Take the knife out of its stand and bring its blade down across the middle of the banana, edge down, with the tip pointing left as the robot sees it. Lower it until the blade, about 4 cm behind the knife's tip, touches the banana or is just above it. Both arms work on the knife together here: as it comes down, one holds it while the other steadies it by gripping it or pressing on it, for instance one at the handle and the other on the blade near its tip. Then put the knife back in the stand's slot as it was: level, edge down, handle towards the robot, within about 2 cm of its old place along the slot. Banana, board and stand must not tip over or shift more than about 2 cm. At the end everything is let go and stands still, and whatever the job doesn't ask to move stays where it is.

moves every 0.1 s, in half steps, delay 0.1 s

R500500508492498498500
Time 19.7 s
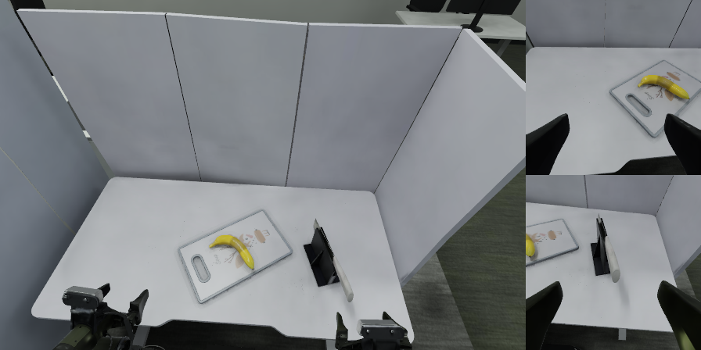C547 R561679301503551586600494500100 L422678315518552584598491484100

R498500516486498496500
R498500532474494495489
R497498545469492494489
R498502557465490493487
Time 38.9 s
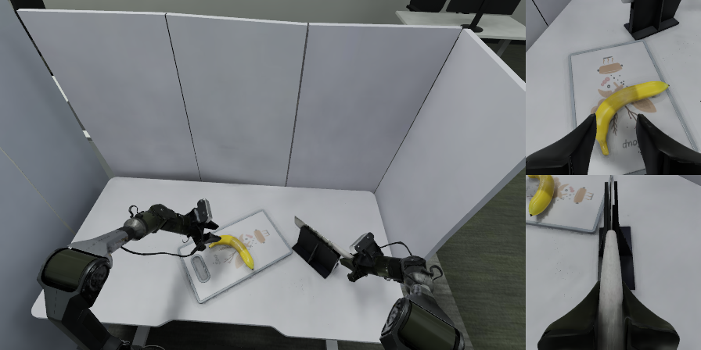C547 R568707348449573547573508567015 L468704368565573521529501404041

hold
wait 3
R499508502
R499516502
R499524502
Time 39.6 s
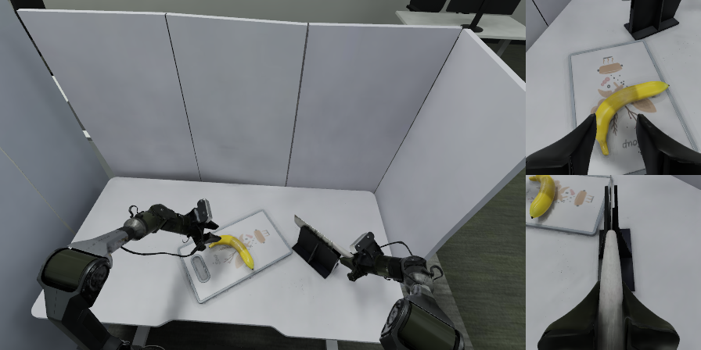C547 R568706349449572547573508568015 L468704368565573521529501404041

R500532500498500501490
R499534498
R499530496
R501522496496500499523
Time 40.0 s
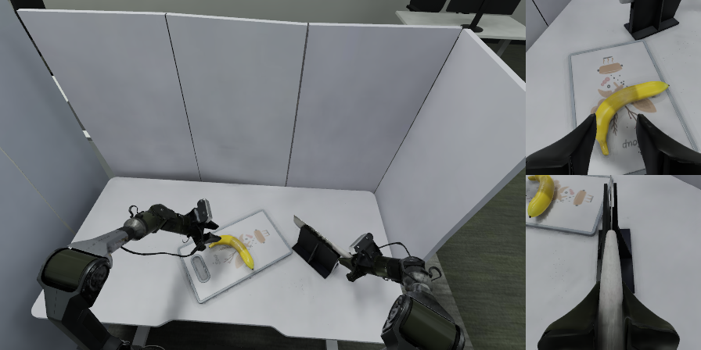C547 R567708349448571548573508568015 L468704368565573521529501404041

R501518496496500499523
R501516496496502499517
R502516494
R502518494
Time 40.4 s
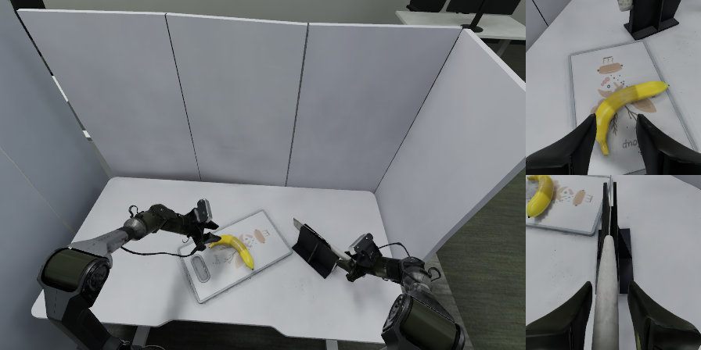C547 R567709349448571548573508568036 L468704368565573521529501404041

R502516494
R501512496
R495494503495498495507
R490480508492498490507
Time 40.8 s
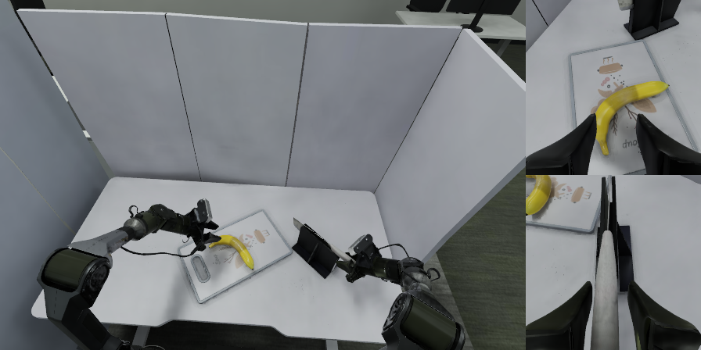C547 R568710349449572547574508567038 L468704368565573521529501404041

R481470518486498482508
R481464526484500475505
R479470532483500471505
R484478531483502471500
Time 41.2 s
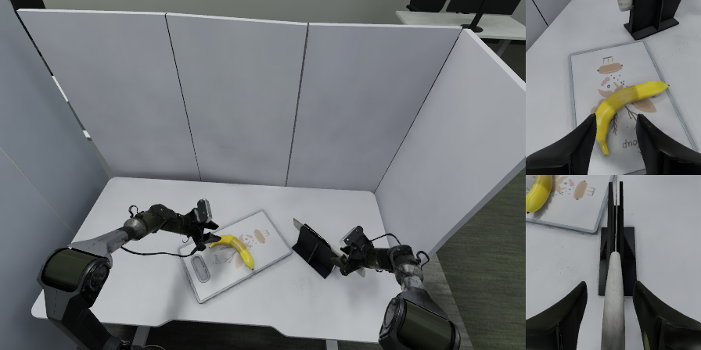C547 R563707352454579540572507569048 L468704368565573521529501404041

R489482528486502474500
R493488525490504477500
R496492522490504481500
R497494520492504483500
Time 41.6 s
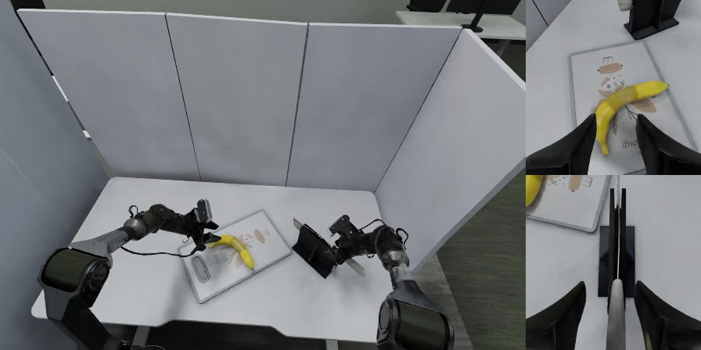C547 R560705355464588532572504569049 L468704368565573521529501404041

R497494518494504484500
R500494515497502489500
R500494515497502489500
R500494516495502488500
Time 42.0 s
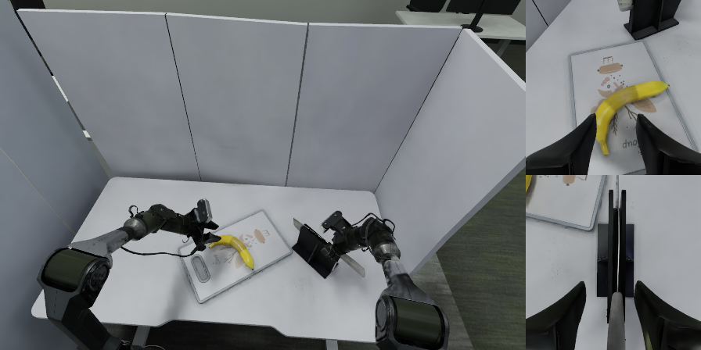C547 R558705357471591528572502569049 L468704368565573521529501404041

R498494514497502489500
R502494509498502491500
R505494503
R505492503
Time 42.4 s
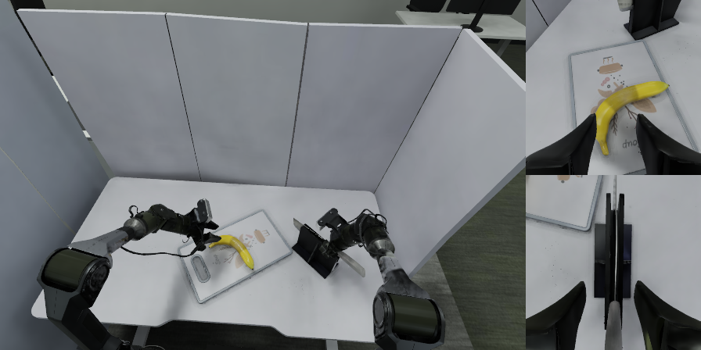C547 R557705359475593526572500569049 L468704368565573521529501404041

R505492503
R505492505
R505494503
R504496501
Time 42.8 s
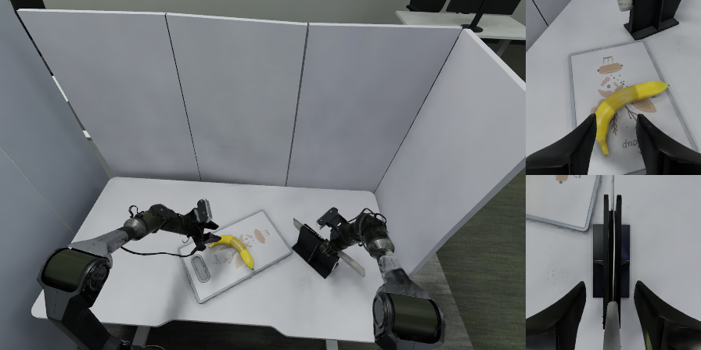C547 R558704360476593527573499568049 L468704368565573521529501404041

hold
hold
hold
hold
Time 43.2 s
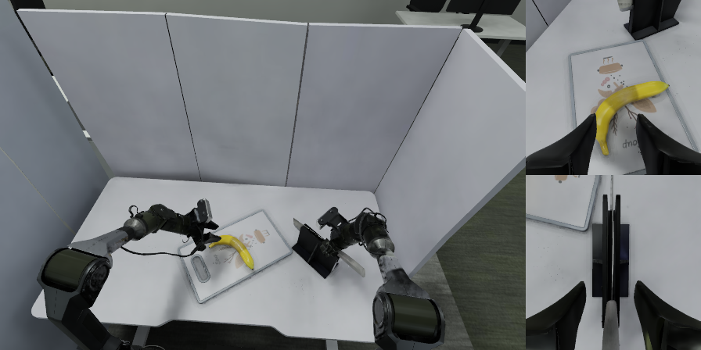C547 R558704360476593527573499569049 L468704368565573521529501404041

R497510503500500500495
R494522507500502500495
R494532509500502500492
R492540508498502499494
R494538507500502500494
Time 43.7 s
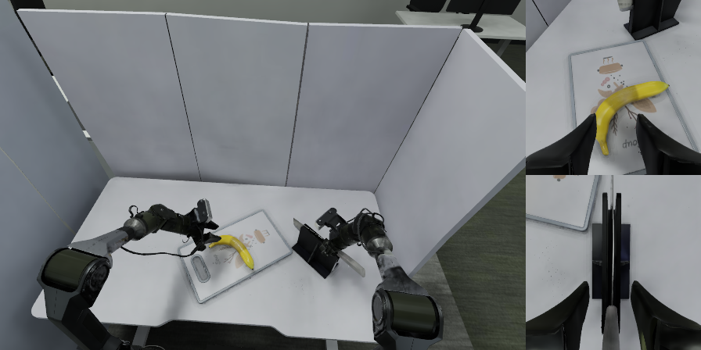C547 R557706360477594526573499568041 L468704368565573521529501404041

R494532507
R495520505
R495512503
R495508503499502502464
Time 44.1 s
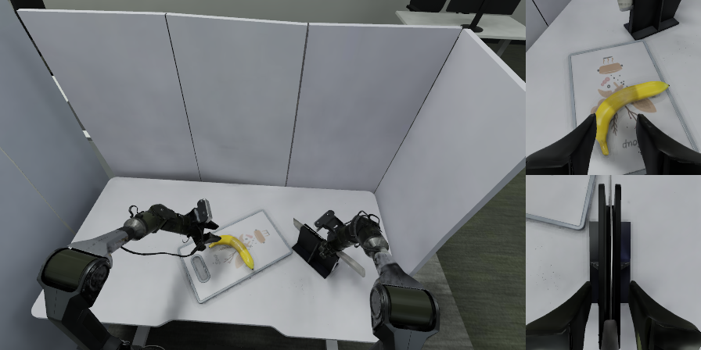C547 R557710361477594526573499568037 L468704368565573521529501404041

R496506501499502502464
R496506501501500502480
R496506501501500502482
R496506501499500502482
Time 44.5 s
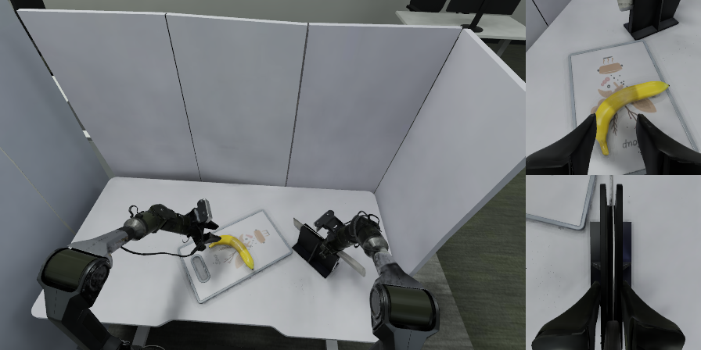C547 R557710361477594526573499568020 L468704368565573521529501404041

R496506501499502502482
R498502501
R498496499
R499494496500512500490
R503494490500520500490
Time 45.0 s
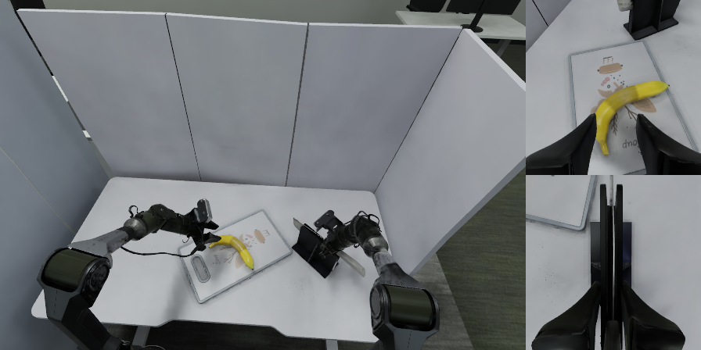C547 R557710361477594526573499568020 L468704368565573521529501404041

R504494485500532500490
R510494478501536498490
R511494474501540498490
R511494474499542498490
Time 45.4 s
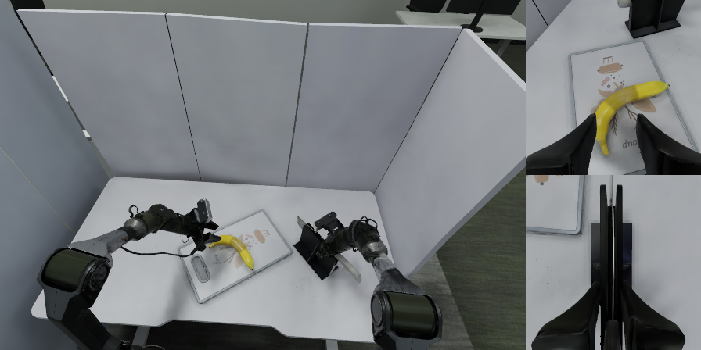C547 R556710359481593530584500554020 L468704368565573521529501404041

R513494474499544498490
R515496475499544498490
R516498479499536498490
R515500481499530496490
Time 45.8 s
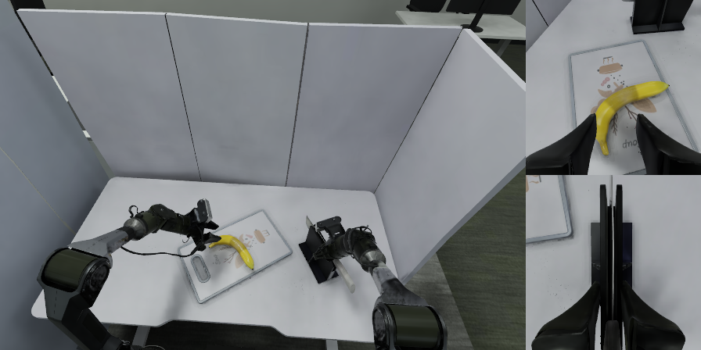C547 R556710355488594533594500533020 L468704368565573521529501404041

R512502487499518496490
R507504487499510496490
R505506489
R504506491
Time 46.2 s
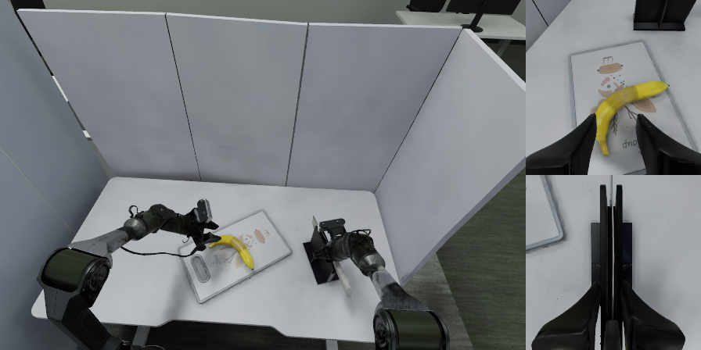C547 R557710354492593535598500522020 L468704368565573521529501404041

R504506493499500498518
R504506493497500497518
R504506493497500497513
R505500497
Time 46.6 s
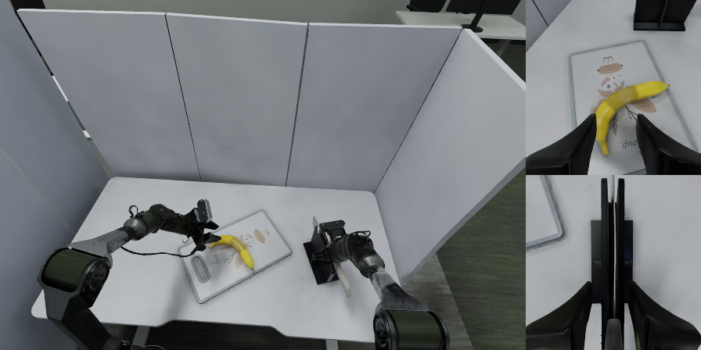C547 R557711353493594534598500522036 L468704368565573521529501404041

R505498497
R505498497
R506480485501498498507
R508462471502498501507
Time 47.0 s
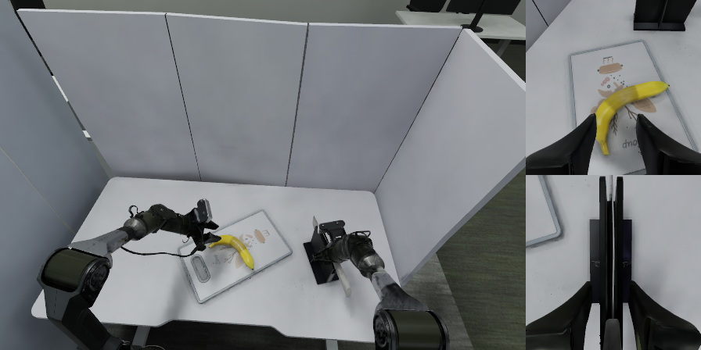C547 R558711353494594534598499522038 L468704368565573521529501404041

R513442441506498502511
R519430418508498502508
R520440416508498502508
R515456427505498503505
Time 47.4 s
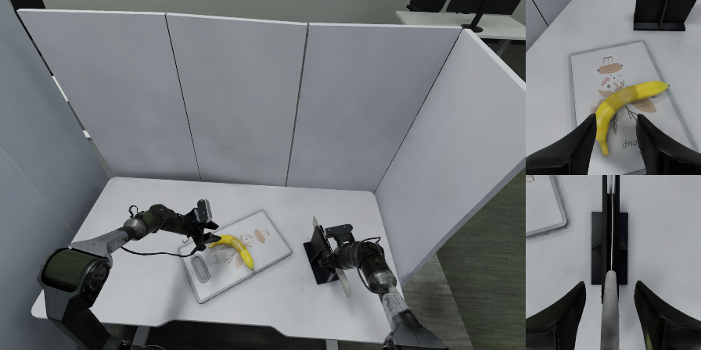C547 R560702344494593537597497523051 L468704368565573521529501404041

R509468442
R506476454503498503500
R505480464
R503484472
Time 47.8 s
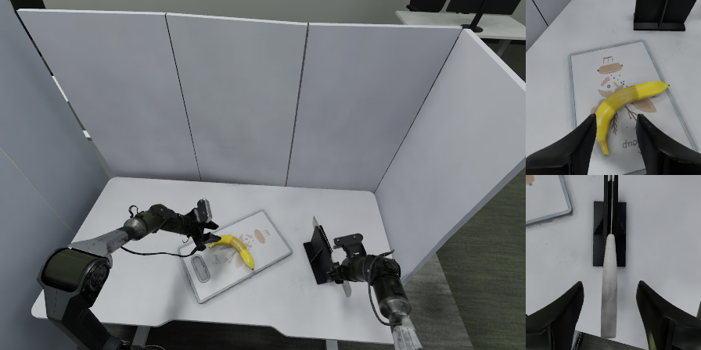C547 R562697335493592540597497523054 L468704368565573521529501404041

R502488476503500503500
R501490480
R501490482
R501490482503498505500
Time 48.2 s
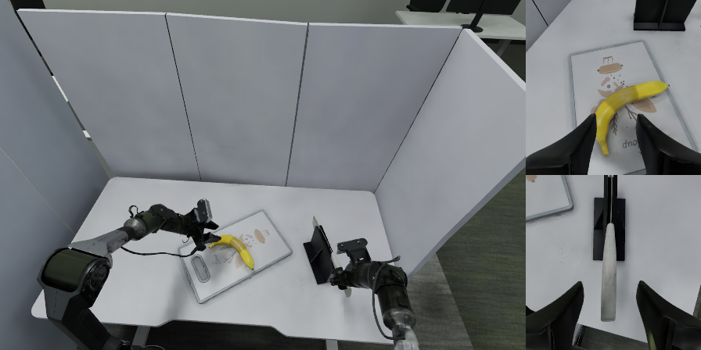C547 R563695331493591541597497523054 L468704368565573521529501404041

R499490481
R498492485
R496494491
R497496495
